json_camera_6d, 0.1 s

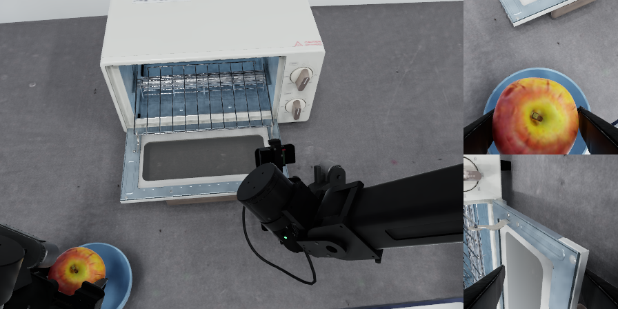R 62 37 654, -13 -31 94, 10 94 32, 63. L -204 158 504, 23 -2 97, 93 31 -21, 68. Camera 605, 0 -58 -82
{"right": {"position": [0.062, 0.037, 0.654], "rotation": [0.986, -0.139, 0.088, 0.104, 0.941, 0.322], "gripper": 0.063}, "left": {"position": [-0.204, 0.158, 0.504], "rotation": [0.302, -0.949, -0.092, 0.926, 0.314, -0.209], "gripper": 0.068}}

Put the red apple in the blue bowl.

{"right": {"position": [0.062, 0.037, 0.654], "rotation": [0.986, -0.139, 0.088, 0.104, 0.941, 0.321], "gripper": 0.063}, "left": {"position": [-0.204, 0.158, 0.504], "rotation": [0.302, -0.949, -0.094, 0.925, 0.315, -0.210], "gripper": 0.028}}
